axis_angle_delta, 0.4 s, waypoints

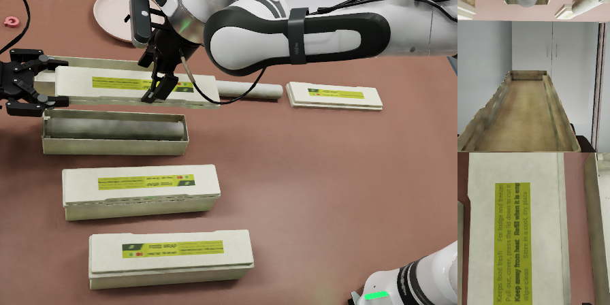R 454 35 210, 1 30 -95, 100 1 1, 88. L 449 180 198, 2 -100 1, 100 2 0, 83. Camera -113 183 892, 48 -36 -80, -17 -93 32

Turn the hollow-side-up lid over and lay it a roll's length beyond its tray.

right position: -0.1 0.4 -1.2; rotation: -0.79 0.44 0.42 0.1; gripper: 8.9
left position: 0.0 0.0 0.0; rotation: -0.78 -0.62 -0.08 0.1; gripper: 4.3
